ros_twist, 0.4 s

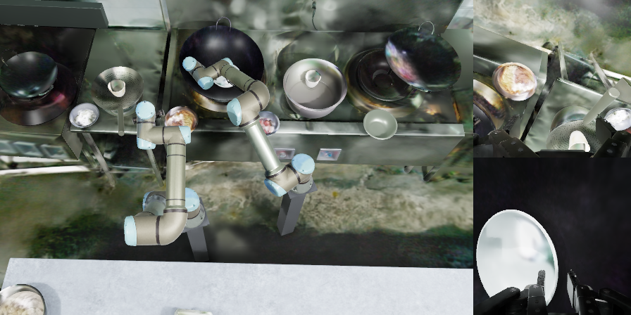R 772 -54 61, 19 -43 -88, -32 82 -48, 29. L 367 367 420, 47 0 -88, -2 100 -1, 88. Camera -858 336 2160, 45 -15 -88, -32 -95 0

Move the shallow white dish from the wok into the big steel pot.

right_twist: {linear: {x: 0.016, y: -0.038, z: -0.078}, angular: {x: -0.03, y: -0.02, z: 0.00}}
right_gripper: {position: 0.029}
left_twist: {linear: {x: 0.000, y: 0.000, z: 0.000}, angular: {x: 0.00, y: 0.00, z: 0.00}}
left_gripper: {position: 0.088}
